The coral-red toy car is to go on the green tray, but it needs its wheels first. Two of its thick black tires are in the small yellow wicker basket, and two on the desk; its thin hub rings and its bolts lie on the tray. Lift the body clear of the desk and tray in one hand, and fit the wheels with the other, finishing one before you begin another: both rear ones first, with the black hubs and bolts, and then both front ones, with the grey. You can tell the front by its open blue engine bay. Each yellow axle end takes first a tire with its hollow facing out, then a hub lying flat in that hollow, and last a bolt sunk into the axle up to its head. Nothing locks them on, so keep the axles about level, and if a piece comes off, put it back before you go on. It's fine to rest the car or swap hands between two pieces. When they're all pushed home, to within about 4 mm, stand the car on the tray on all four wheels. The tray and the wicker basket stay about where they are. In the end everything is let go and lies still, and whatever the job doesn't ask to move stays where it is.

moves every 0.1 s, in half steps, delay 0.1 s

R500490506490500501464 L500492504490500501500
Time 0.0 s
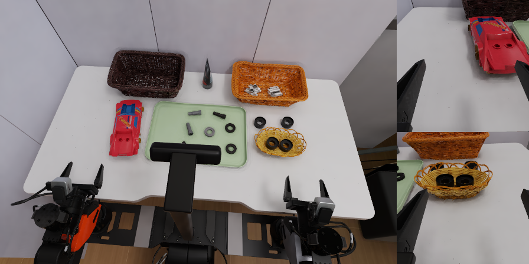C561 R580670305511503599599502489094 L412674319506507600600499494094

R503482512482502501464 L501482510482500501500
R503470524468502502479 L501470522470500502500
R504468534458502503500 L504466532462500504500
R507470550454502503500 L505468544456500505500
R510476558454502503500 L503474554456498503500
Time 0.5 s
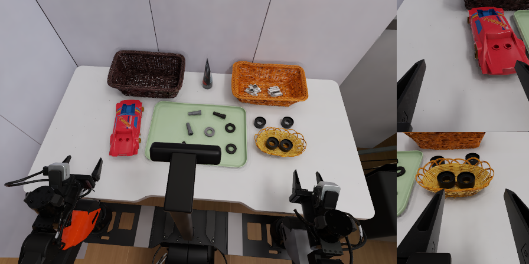C561 R580664309511522597599502488059 L413668323506527596600500494094

R506492558452498501500 L508486564454500505500
R501502554454494497500 L514494569454500507500
R499516544455490493500 L533506572456504509500
R494522536457486491500 L529514574457496511500
R497516522474492496500 L523516549470500508500
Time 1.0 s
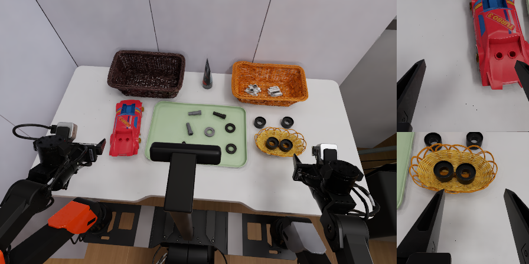C561 R580663321508558581600495494059 L416665339502561580600504495094

R497514520478490495500 L527518546475496510500
R497516518471488492500 L535522548473492512500
R499512518476492494500 L539518548477498509500
R501514520476490496500 L541524544475498510500
R501516518476488494500 L547522545475494512500
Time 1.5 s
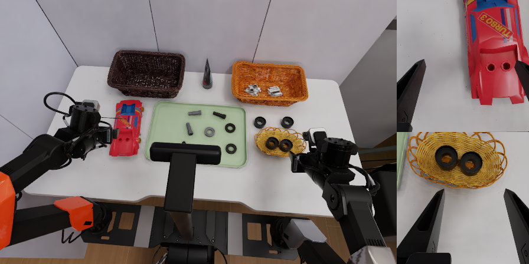C561 R578666325503572570599490506059 L423669348493575566599511497094

R503516520476490494500 L555522553475494514500
R503518518472490494500 L553532553475494516500
R503518520472488494500 L551536553473494516500
R503518520474488494500 L547536547475494514500
R503522522470488494500 L533546550475492518500
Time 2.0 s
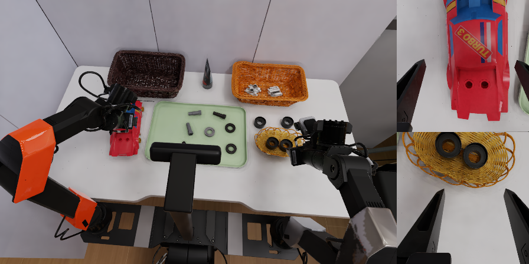C561 R578669329501585553597487519059 L435674360482585549598521500094

R505524524465484492500 L519558551473490522500
R505518520476490494500 L510546535481492515500
R507520520476490494500 L503542524487494511500
R505522520467484492500 L493534520489492509500
R506526528463482492500 L495522514492494506500
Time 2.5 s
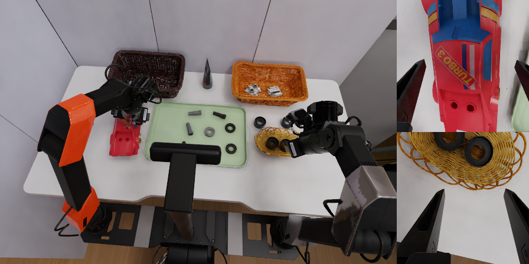C561 R579673333501595532594488533059 L438683367469588535594533500094

R506532530461482492500 L497514508
R508534528459480493500 L498504502
R508534526461480492500
R507526520476490494500
R505522516480490495500
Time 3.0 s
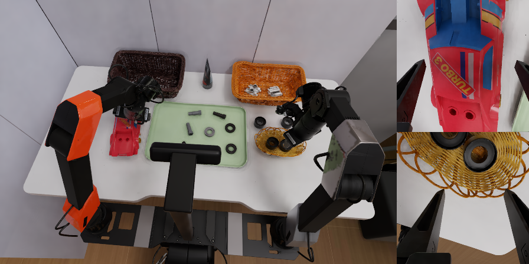C561 R580678338503600506587494548059 L438685368467589533594534500094

R505520512480488495500
R505518512482490495500
R505518510484492497500
R504516508488494497500
R506516506492496497500
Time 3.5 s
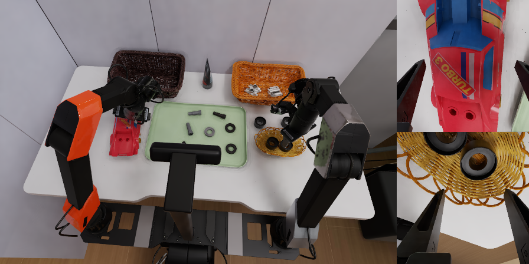C561 R581682341506600492583499555059 L437685368467589533594534501094

R504516504492494499500
R504514504494494498500
R504508504
R504502502
hold
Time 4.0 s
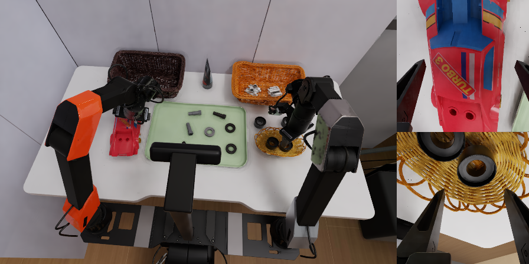C561 R581685341507599489582501557059 L437685368467589533594534501094

hold
hold
L494506502
L490514503500498500500
L488518499
L490518497
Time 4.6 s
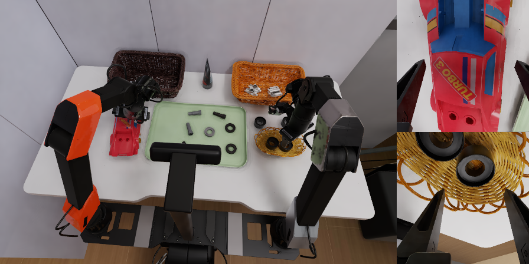C561 R581685341507599489581500558059 L436687369467588534594534503094

L490518497
L492516497
L492516497
L494516496
L496512496498500500460
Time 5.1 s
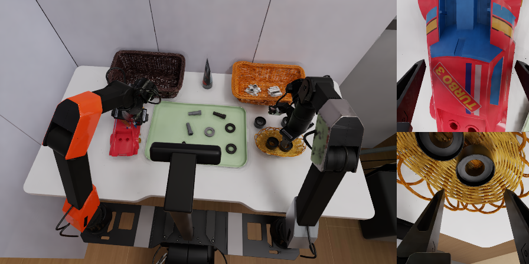C561 R581685341507599489581500558059 L434690370467588534594534503094

L498506494498500500460
L500504496498500500460
L500504496498502500460
L500504496498502500460
L500504496
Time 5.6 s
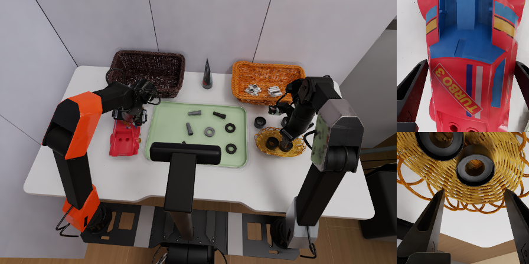C561 R581685341507599489581500558059 L434690369467588534594534503088

L498504496
L500502496
hold
hold
L500502498500500500514
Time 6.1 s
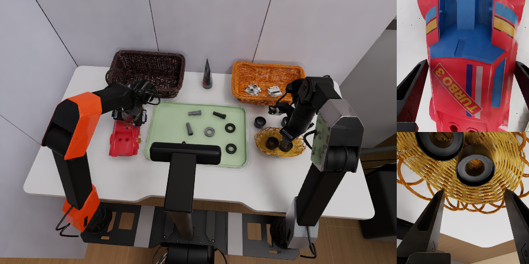C561 R581685341507599489581500558059 L434690369467588534594534503088

L500502498500500500506
L500502498498500500505
hold
L502498504
L502496506
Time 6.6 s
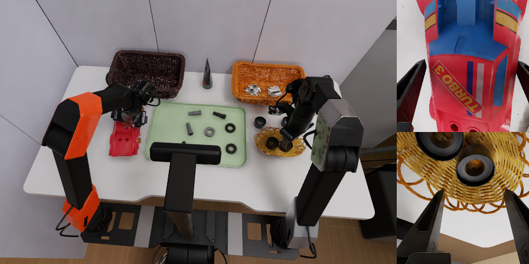C561 R581685341507599489581500558059 L434691368466588533594535503092

L500498502
L500502498504500498500
L500504496
L498504492502502500500
L500502494
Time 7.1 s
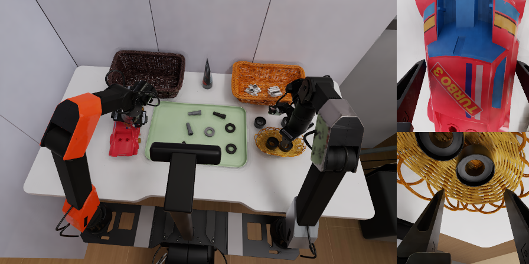C561 R581685341507599489581500558059 L434691369467588534594533503092

L498500496
L498500498500500500460
L500500498500500500460
L500500498500502500460
L500500498500500500460
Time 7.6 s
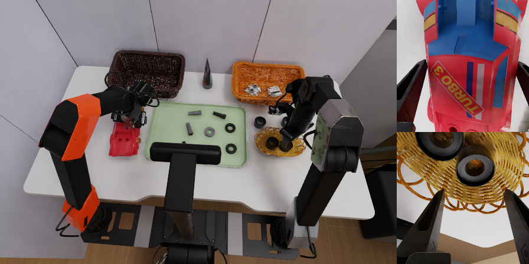C561 R581685341507599489581500558059 L434691368468588535594533503090

L500500498500500500460
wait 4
R498514502 L500490500
R498526504 L502482500
R500536502 L508466496502504500490
R498540502 L516450495506510498490
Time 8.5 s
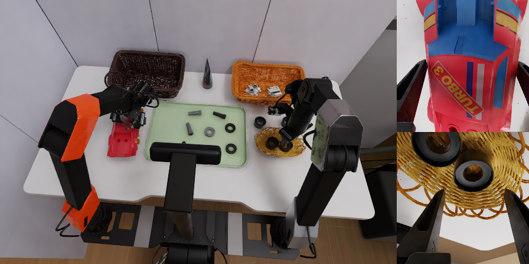C561 R581688342507599490581500558059 L434690367467588534594534501090

R498532500 L528436492510516497490
R500522500 L533426490512522499490
R500512500 L526444494510516499490
R500506500498502500471 L528446502510518497490
R500504498498502500471 L539440508512524499490
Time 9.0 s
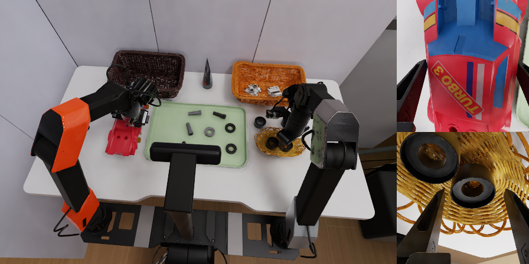C561 R581693343507599489581500558046 L440678364473587541593534488090

R500502500500500500485 L539444510512522497490
R500492498500500500487 L541448521512524495490
R500482500500500500487 L546452531512528497490
R500480500500500500487 L544458531510522495490
R500470502 L546468537508526494490
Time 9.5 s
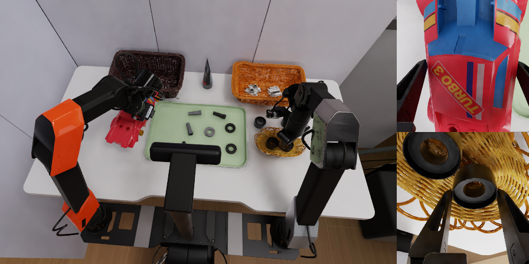C561 R581691342507599488581501558045 L450666368485583553589535471090

R500458500 L551470549508532496490
R500466502 L539476542510522495490
R500472504 L539480544508522496490
R500470502 L547480549506530496490
R500478502 L537482542508520494490
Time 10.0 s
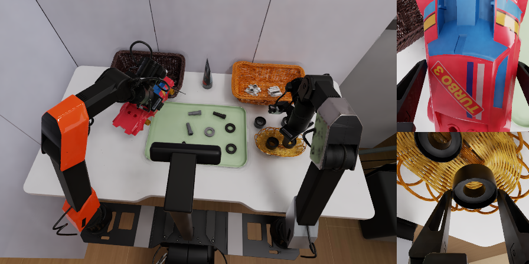C561 R581683342507599488581501558045 L461662377502582557578534448090

R500490502 L534484538508520494490
L536482536506526496490
L534478538508522494490
L528480532506518494490
L526482528504516496490
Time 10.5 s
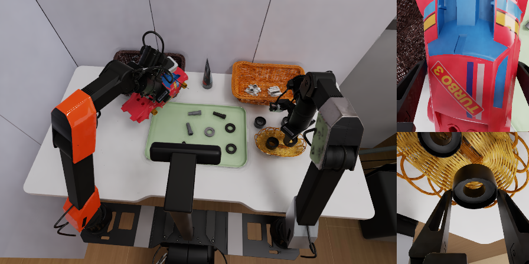C561 R581682342507599488581501558045 L469660383516580557569533435090

L522482525504512496490
L517486521504510496490
L511488517504508498490
L509486515504506498490
L511484515504506496490
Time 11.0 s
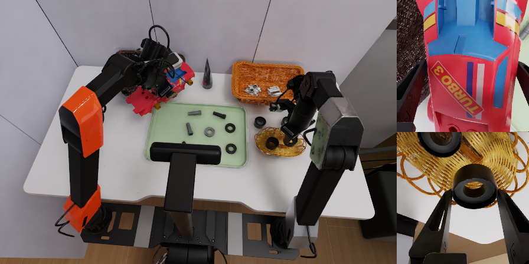C561 R581682342507599489581501558044 L474658387523580556562532428090

L511484515504508496490
L511486515504508496490
L509488513504504498490
L503490510
L500490508
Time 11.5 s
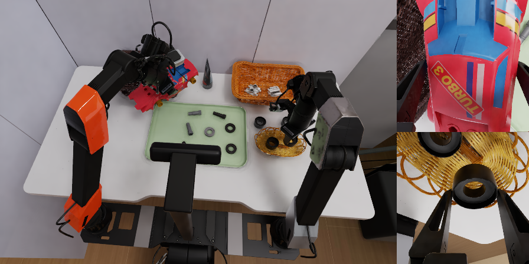C561 R581682342507599489581501558044 L476657388527579554559531425090

L500490506
L500490506
L500490506
L500490504
L500492504
